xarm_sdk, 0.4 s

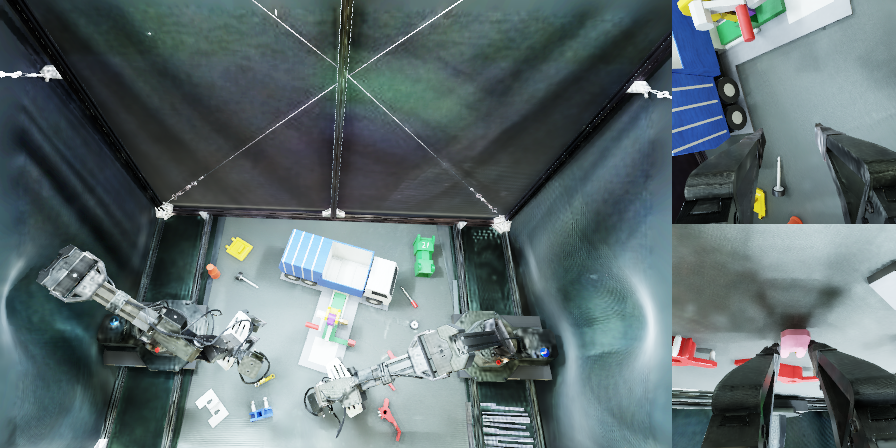R -108 -97 23, 23 -47 -85, 89 46 -2, 20. L -5 190 161, 32 -52 -79, -73 40 -55, 40. Camera -218 11 1257, 44 -2 -90, 3 -100 3
right.set_servo_cartesian([-108.2, -97.5, 22.6, -178.9, 31.6, 118.0])
right.set_gripper_position(269)
left.set_servo_cartesian([-5.0, 189.5, 161.4, -145.1, -14.6, -128.4])
left.set_gripper_position(540)

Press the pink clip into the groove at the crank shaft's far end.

right.set_servo_cartesian([-105.8, -88.6, 38.6, -179.6, 29.4, 117.5])
right.set_gripper_position(171)
left.set_servo_cartesian([-5.0, 189.5, 161.4, -145.1, -14.6, -128.5])
left.set_gripper_position(549)
